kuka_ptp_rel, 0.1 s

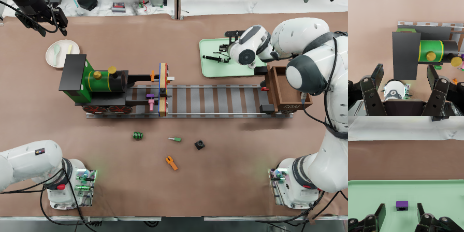R joints 27 42 -12 -97 -120 170 137, 711 -289 58, 73 0 -68, 4 -100 4, 52. L joints 18 -22 -24 -114 -8 95 -4, 444 451 457, 0 0 -100, 3 -100 0, 70. Camera -92 21 1039, 35 1 -94, 0 -100 -1

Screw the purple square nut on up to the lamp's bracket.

R: PTP_REL {A1 -0.23, A2 -0.01, A3 0.25, A4 0.02, A5 -0.29, A6 -0.03, A7 0.19}
R: GRIP(51.8)
L: GRIP(70.3)
